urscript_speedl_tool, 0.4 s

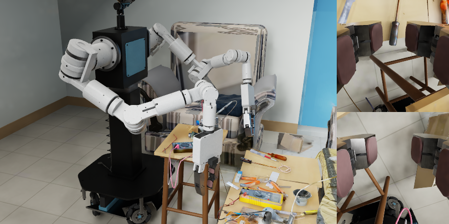R 168 884 1410, -1 100 0, -73 -1 -68, 59. L 454 815 1856, 3 90 -44, -46 -38 -81, 40. Base. Camera 956, 0 34 94, 100 0 0

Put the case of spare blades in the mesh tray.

speedl(in_tool([0.000, 0.000, 0.000, 0.00, 0.00, 0.00]), a=5) # right
rq_move(102) # right
speedl(in_tool([0.000, 0.000, 0.000, 0.00, 0.00, 0.00]), a=5) # left
rq_move(155) # left
set_base([-0.003, -0.008, 0.102])
